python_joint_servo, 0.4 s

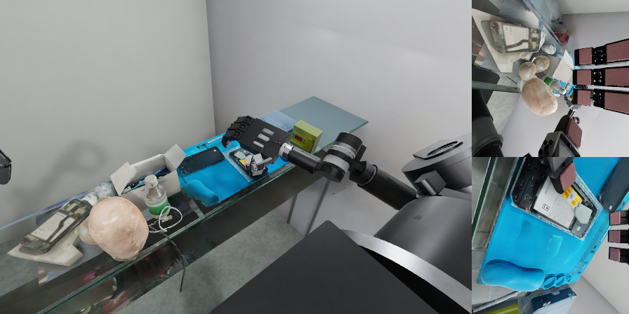R joints 119 -37 -111 -110 25 23 12, 581 -431 36, 40 71 -58, 87 -49 0, 100, tips -31 88 164, 22 193 214, 18 219 189, 19 239 159. L joints 7 52 146 82 23 25 41, 588 174 282, -59 -78 19, -74 62 26, 40, tips -21 -99 156, -32 -139 155, -37 -159 131, -36 -177 103. Torso joints 166. Base. Head -36 41. Camera 96 -37 595, 61 -43 -66, -58 -82 0
right.servo_j([2.085, -0.646, -1.933, -1.927, 0.444, 0.394, 0.205])
right.gripper.move(0.100)
right.move_thumb(-0.031, 0.088, 0.164)
right.move_index(0.022, 0.193, 0.214)
right.move_middle(0.018, 0.219, 0.189)
right.move_ring(0.019, 0.239, 0.159)
left.servo_j([0.123, 0.903, 2.542, 1.427, 0.398, 0.445, 0.712])
left.gripper.move(0.040)
left.move_thumb(-0.021, -0.099, 0.156)
left.move_index(-0.032, -0.139, 0.155)
left.move_middle(-0.037, -0.159, 0.131)
left.move_ring(-0.036, -0.177, 0.103)
torso.move(0.166)
base.move(0.000, 0.000, 0.000)
head.move(-0.631, 0.722)

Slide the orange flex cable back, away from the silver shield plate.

right.servo_j([2.078, -0.592, -1.939, -1.908, 0.473, 0.343, 0.221])
right.move_index(0.022, 0.194, 0.214)
right.move_middle(0.019, 0.219, 0.189)
left.gripper.move(0.039)
left.move_thumb(-0.020, -0.099, 0.156)
left.move_middle(-0.037, -0.160, 0.131)
head.move(-0.632, 0.722)
